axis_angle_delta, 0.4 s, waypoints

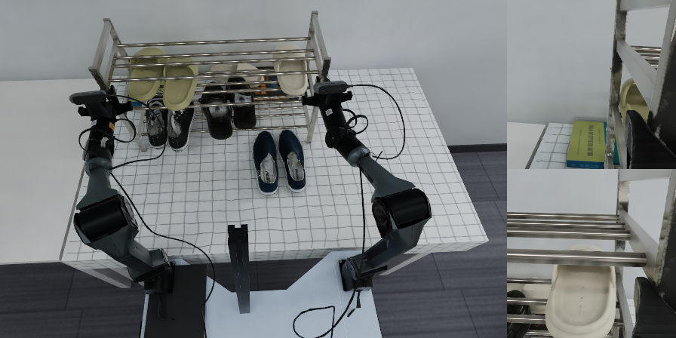R 497 -193 318, 99 10 -3, 11 -99 3, 18. L 462 437 314, 99 12 -4, 12 -99 3, 18. Camera -187 24 978, 50 -1 -87, -1 -100 1

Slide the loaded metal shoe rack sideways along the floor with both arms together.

right position: -0.5 -5.1 -0.2; rotation: 0.42 -0.09 -0.90 3.7; gripper: 0.0
left position: 0.0 -5.2 0.0; rotation: 0.17 -0.27 -0.95 4.8; gripper: 0.0
